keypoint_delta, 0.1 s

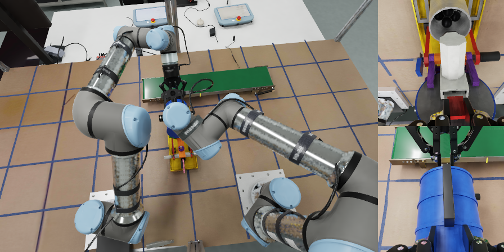R -68 735 386, -5 89 45, 99 0 12, 34. L -85 799 513, 9 74 -67, 99 -1 13, 20. Camera 1019, -2 91 42, 100 2 0

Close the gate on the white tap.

R500500500505500500496500499 L500504499480501497520500503
